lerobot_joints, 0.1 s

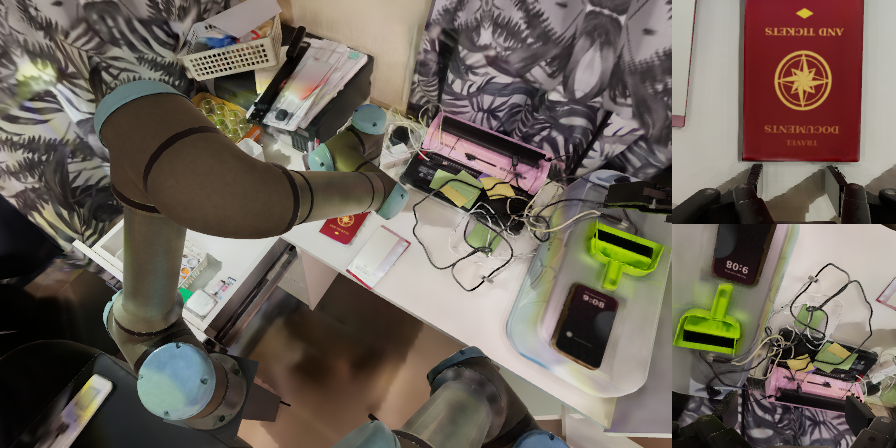R joints 44 -127 111 -95 -69 -40, 373 -362 416, 49 2 -87, 2 100 3, 87. L joints 56 -61 102 -132 -91 -16, 571 77 9, 0 0 -100, 29 96 0, 54. Camera -10 20 873, 49 11 -87, 22 -98 0
{"right_j1.pos": 44.3, "right_j2.pos": -127.3, "right_j3.pos": 111.1, "right_j4.pos": -95.1, "right_j5.pos": -69.3, "right_j6.pos": -39.6, "right_grip.pos": 100, "left_j1.pos": 55.8, "left_j2.pos": -60.7, "left_j3.pos": 102.0, "left_j4.pos": -131.8, "left_j5.pos": -90.6, "left_j6.pos": -16.4, "left_grip.pos": 62}

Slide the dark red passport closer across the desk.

{"right_j1.pos": 44.3, "right_j2.pos": -127.3, "right_j3.pos": 111.1, "right_j4.pos": -95.1, "right_j5.pos": -69.3, "right_j6.pos": -39.6, "right_grip.pos": 100, "left_j1.pos": 55.2, "left_j2.pos": -62.1, "left_j3.pos": 104.0, "left_j4.pos": -132.4, "left_j5.pos": -90.6, "left_j6.pos": -15.7, "left_grip.pos": 61}
